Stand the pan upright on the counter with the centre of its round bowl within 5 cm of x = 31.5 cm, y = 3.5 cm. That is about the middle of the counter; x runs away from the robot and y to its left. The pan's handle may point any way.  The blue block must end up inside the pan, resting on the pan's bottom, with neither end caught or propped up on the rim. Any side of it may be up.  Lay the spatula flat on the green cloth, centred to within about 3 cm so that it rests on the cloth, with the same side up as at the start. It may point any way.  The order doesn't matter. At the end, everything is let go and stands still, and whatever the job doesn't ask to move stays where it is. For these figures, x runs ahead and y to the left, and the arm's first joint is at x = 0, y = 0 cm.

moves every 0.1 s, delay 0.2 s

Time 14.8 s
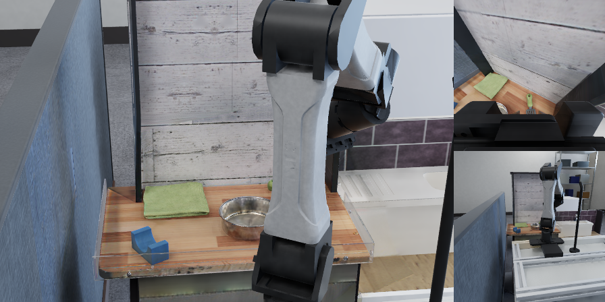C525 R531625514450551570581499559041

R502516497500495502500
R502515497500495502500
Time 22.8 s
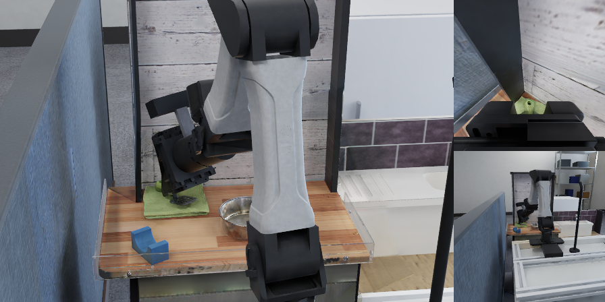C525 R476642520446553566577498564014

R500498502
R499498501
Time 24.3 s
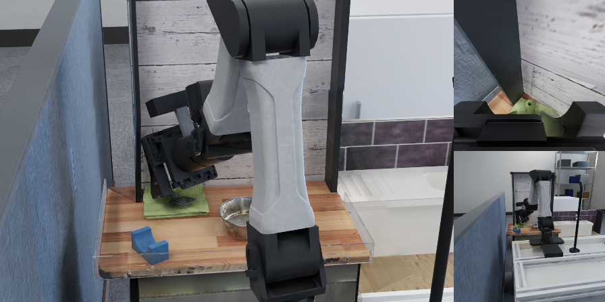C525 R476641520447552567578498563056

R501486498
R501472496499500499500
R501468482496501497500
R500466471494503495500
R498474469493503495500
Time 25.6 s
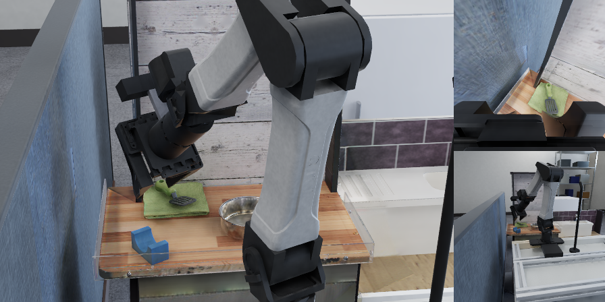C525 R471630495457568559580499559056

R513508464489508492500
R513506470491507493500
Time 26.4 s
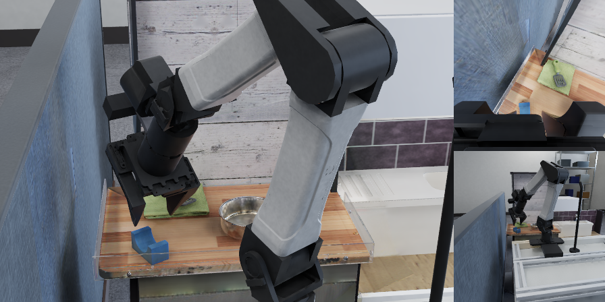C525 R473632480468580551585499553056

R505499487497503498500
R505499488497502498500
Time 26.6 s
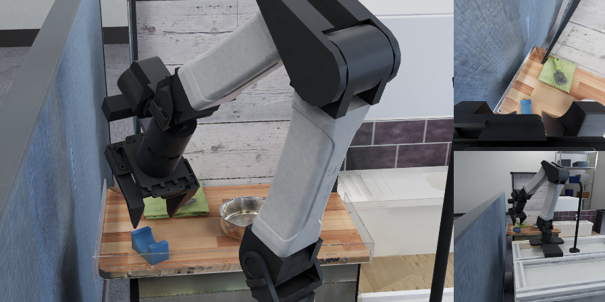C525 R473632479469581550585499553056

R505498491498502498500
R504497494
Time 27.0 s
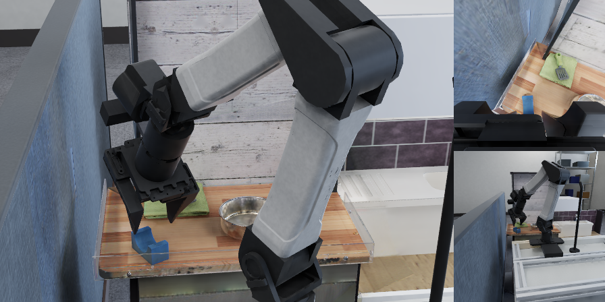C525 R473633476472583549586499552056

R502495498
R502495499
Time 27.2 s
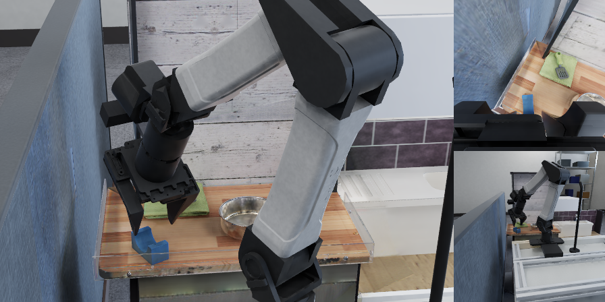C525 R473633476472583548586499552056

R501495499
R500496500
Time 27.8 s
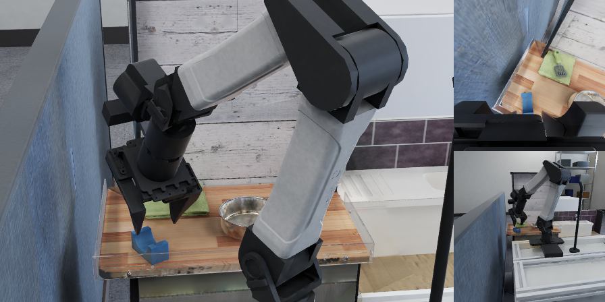C525 R474632475473583549586499551056

R498498502
R498498502
hold
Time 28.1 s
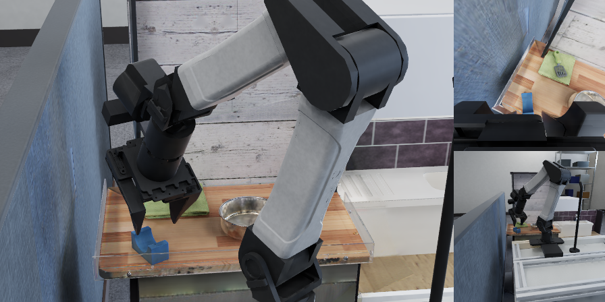C525 R474632476473583549586499551056

hold
hold
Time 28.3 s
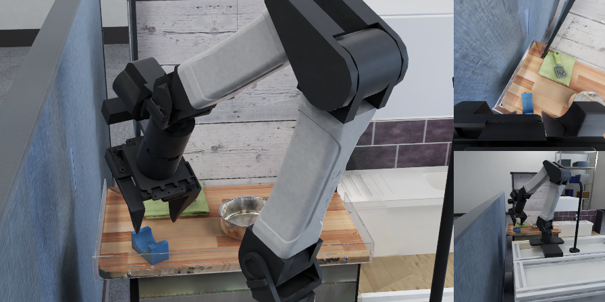C525 R474632476472583549586499551056

R494508506500497501500
R490514511500495501500
R488517513500494501500
R488518512500493501500
R490515512501494502500
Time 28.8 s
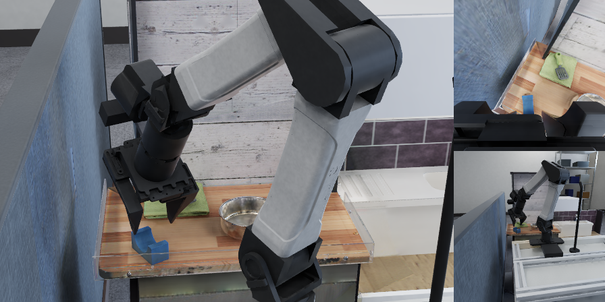C525 R472635477472583547585499553056

R491514511501495502500
R493514509501496502500
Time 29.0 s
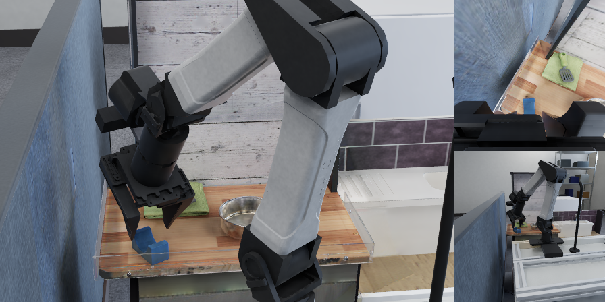C525 R471637479471583547584499555056

R495513506500497501500
R497513504
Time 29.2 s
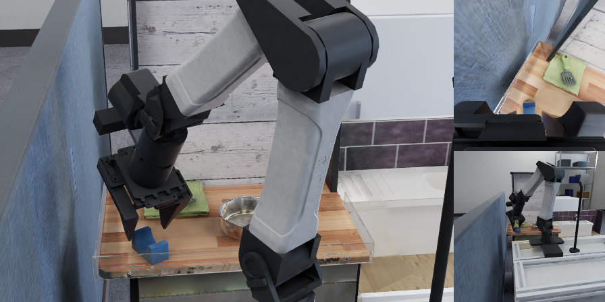C525 R470638480469583547583499556056

R500515502
R501516501
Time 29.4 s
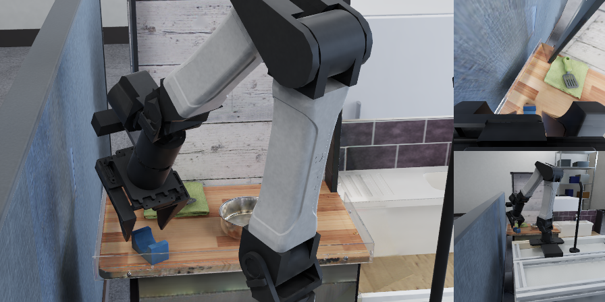C525 R469639481468582547583500556056

R502517501
R503516499
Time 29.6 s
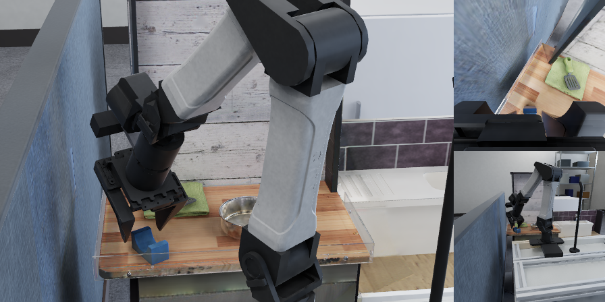C525 R468639482468582548583500556056

R505514497
R505512496
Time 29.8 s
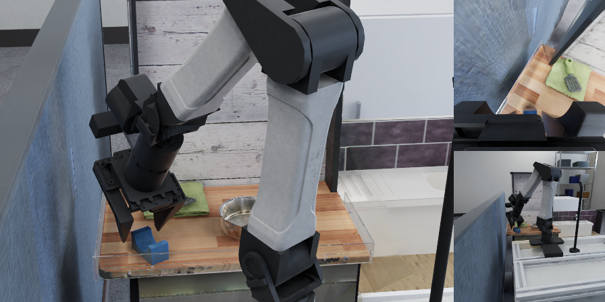C525 R468640482468582548583500556056

R505512496
R506512496
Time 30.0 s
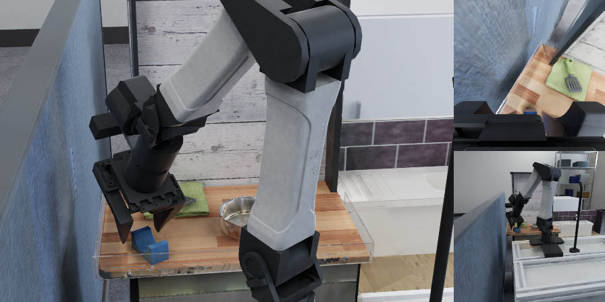C525 R468640483467581548583500556056

R506512495498498498500
R506511496498498498500
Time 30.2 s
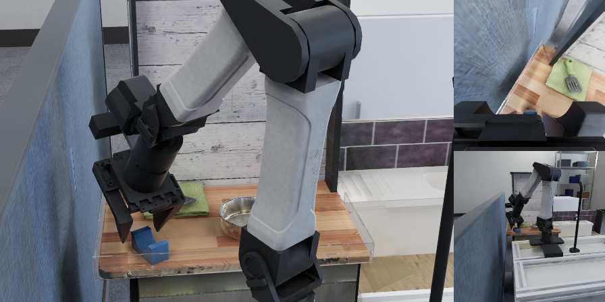C525 R468640483467581548583500556056

R503507497
hold
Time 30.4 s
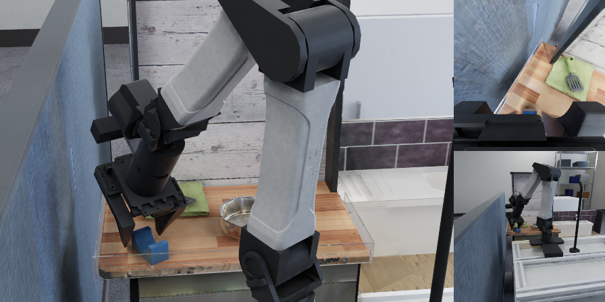C525 R469643482468583546582500557056

hold
hold
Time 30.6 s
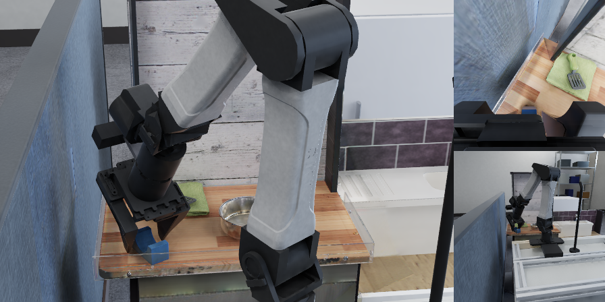C525 R469643481468583546582500558056

hold
hold
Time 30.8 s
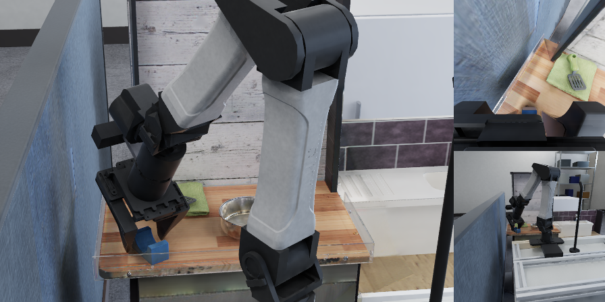C525 R469643482467583546581500558056

hold
R501500500500500500460
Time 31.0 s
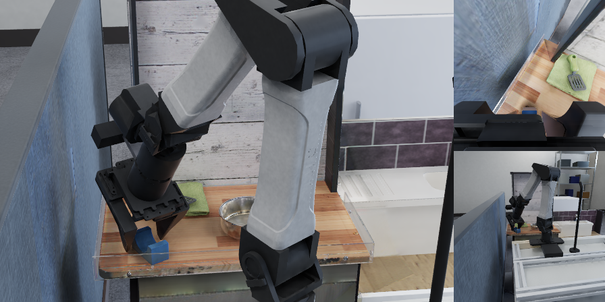C525 R469643482467583546581500558056

R501500500500500500460
R500500500500500500460
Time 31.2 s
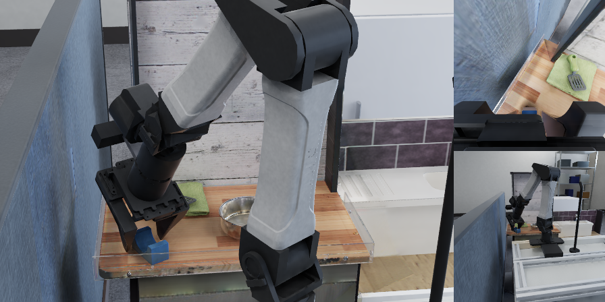C525 R469643482467583546581500558043

R501500500500500500474
R501500500500501500475
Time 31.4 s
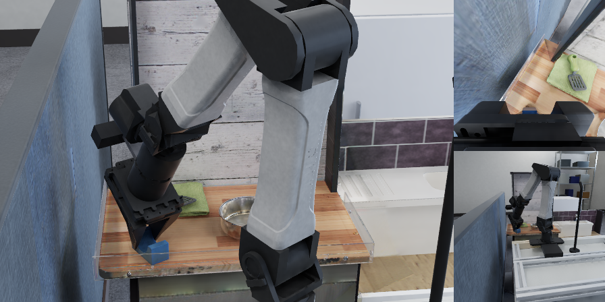C525 R469643481467583546581500558027

R501500500500501500475
R502486501
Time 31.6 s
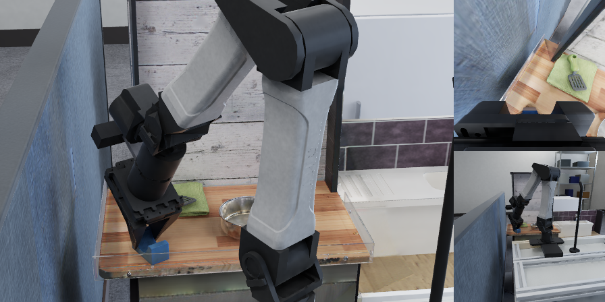C525 R469643481467583546581500558027

R503473501
R516464507
R526457515
R535467520
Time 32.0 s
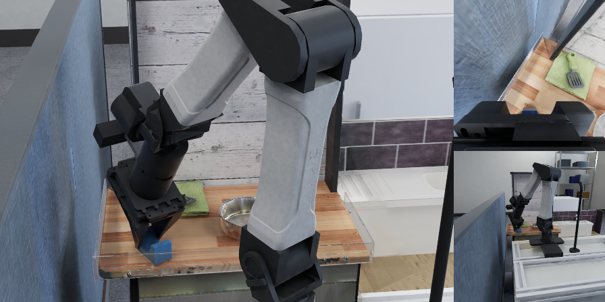C525 R471640481468583545582500557027

R539481516
R535491510498495498490
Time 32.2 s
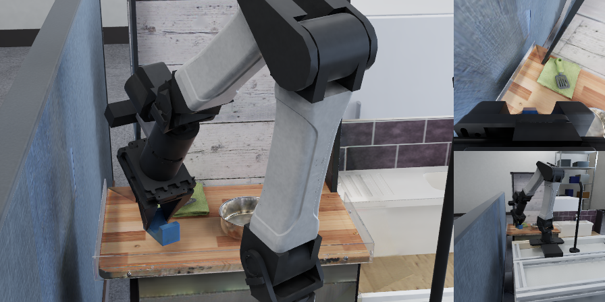C525 R477633486468581549584500554027

R533493510498493499490
R532490513500493500490
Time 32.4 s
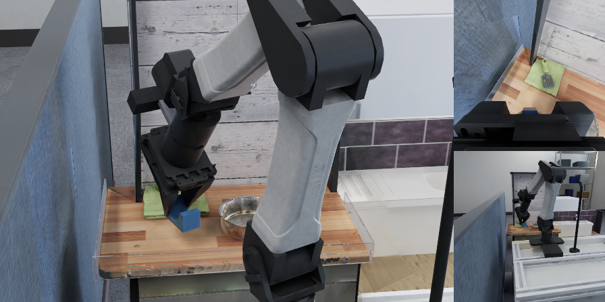C525 R485633488470583548585500553027

R528487515501494501490
R523486515502494501490
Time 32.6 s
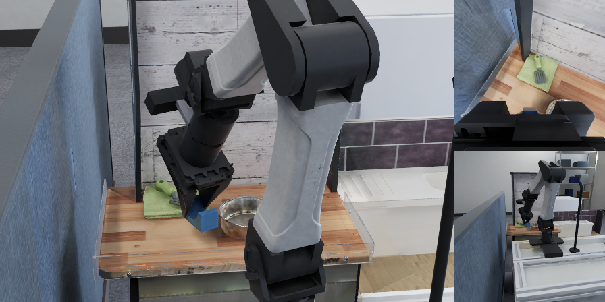C525 R491634490470584546585501553027

R518487514502493501490
R515490511501494501490
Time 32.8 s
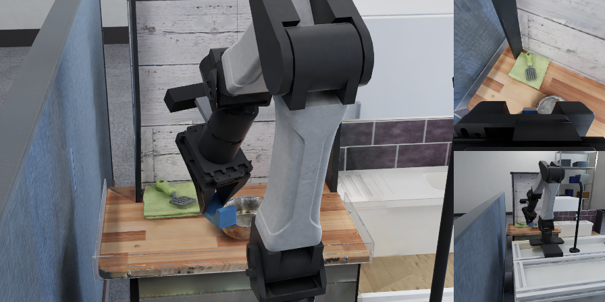C525 R496633492470583547585501553027

R513492509500495501490
R506493506500495501490
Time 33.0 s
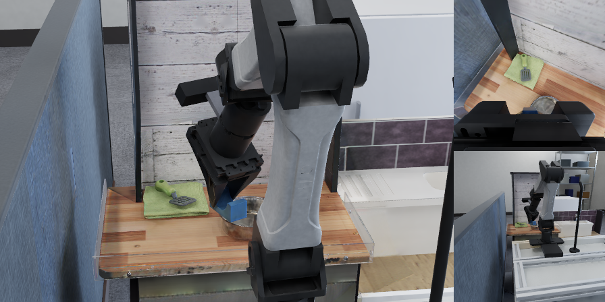C525 R500632494469583547584501554027

R504493505500496501490
R503492506501496500490
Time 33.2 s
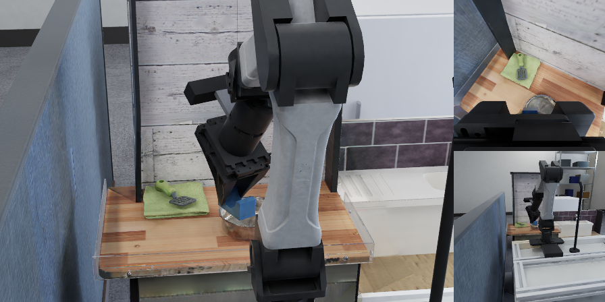C525 R502632494468583546583501555027

R505492507
R506492508
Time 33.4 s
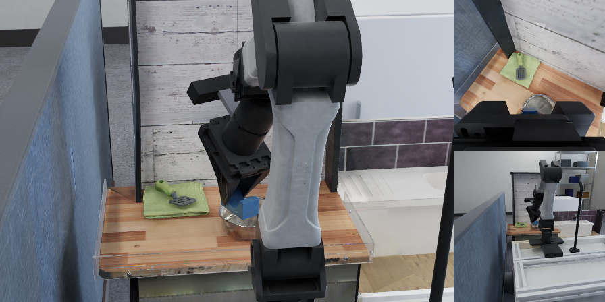C525 R503632495468583546583501556027

R506492508
R506493507
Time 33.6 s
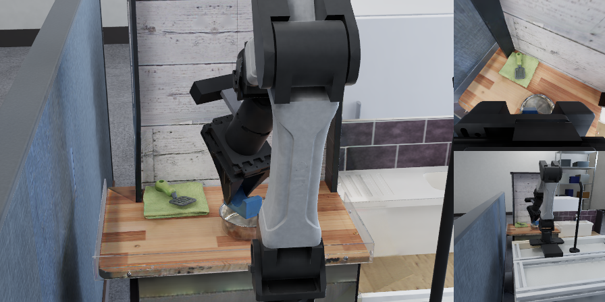C525 R504632495468583546582501557027

R504493506
R501493505
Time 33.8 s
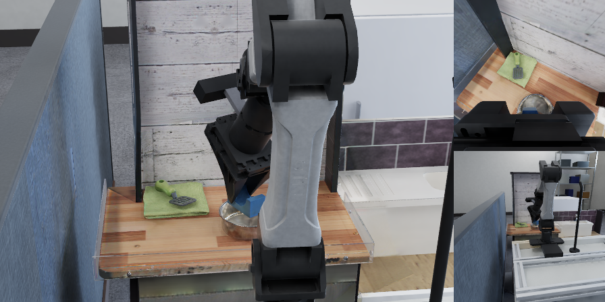C525 R506632496468583546582501557027

R499492504
R498492504
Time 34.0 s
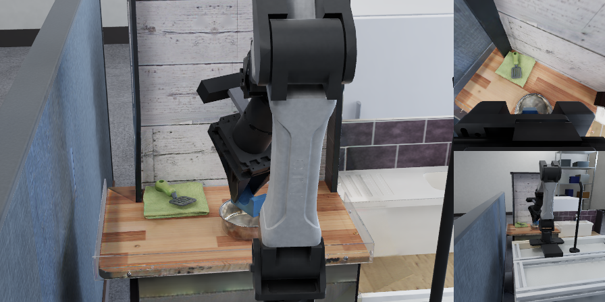C525 R507632496468583546582500557027

R498492504
R499494503
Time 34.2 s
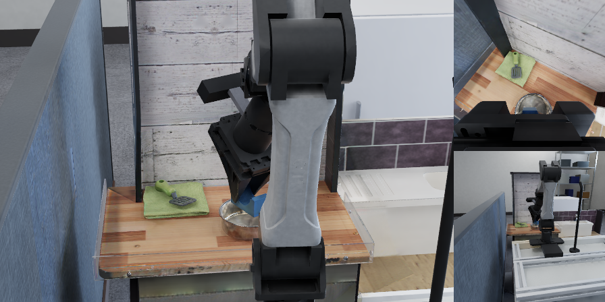C525 R507632496467583546582501557027

R499497501
hold
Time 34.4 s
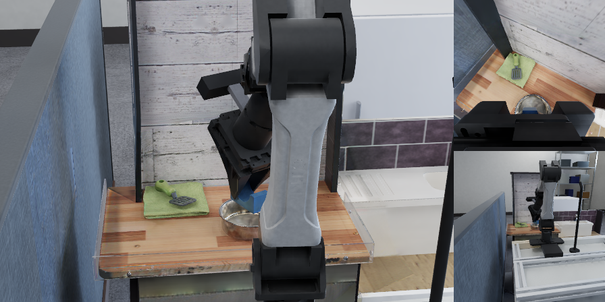C525 R506630497467582547582500558027

hold
hold
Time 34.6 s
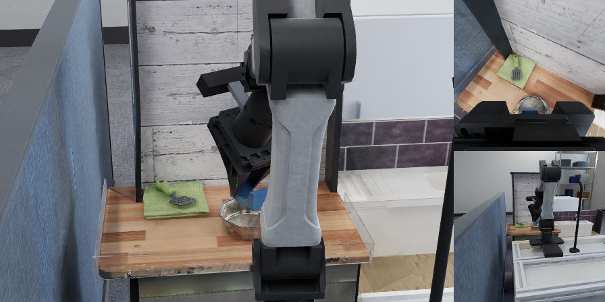C525 R506630497467582546581501558027

hold
hold
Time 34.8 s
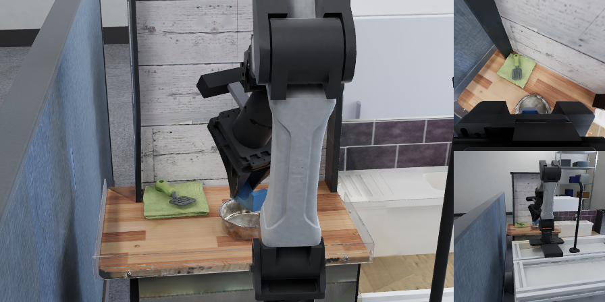C525 R506630497467583546581501558027

hold
R500509506
R501517510
R501518511501501499490
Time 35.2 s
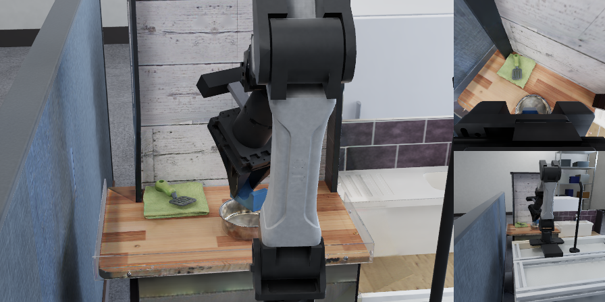C525 R506630497467583545581501558027

R501517510
R501515508503501499490
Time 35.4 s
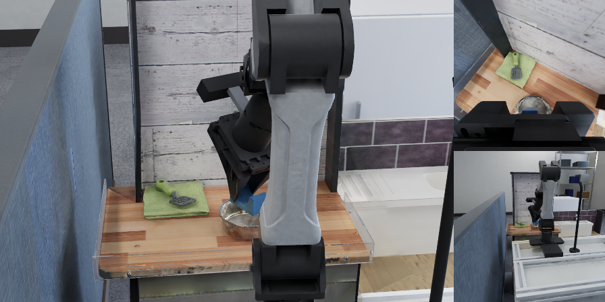C525 R506634498467584543581503558027

R501517504
R502518501
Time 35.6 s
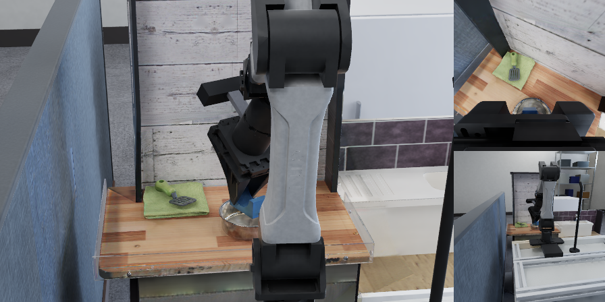C525 R506635500467583545581501558027

R502515499
R502513500
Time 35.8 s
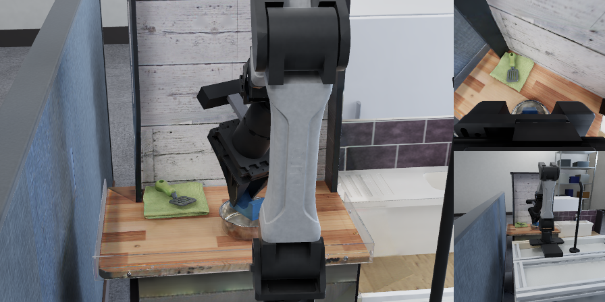C525 R506637500467583545581502558027

R502513499
R502515498
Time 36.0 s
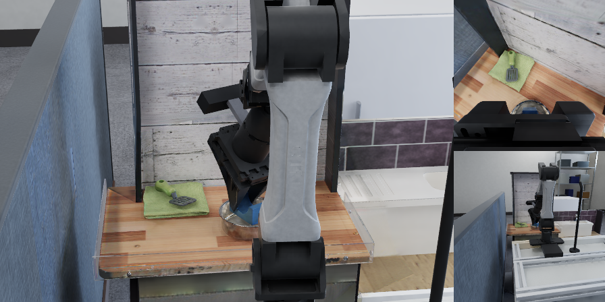C525 R506638500467583545581502558027

R502515497
R502512498
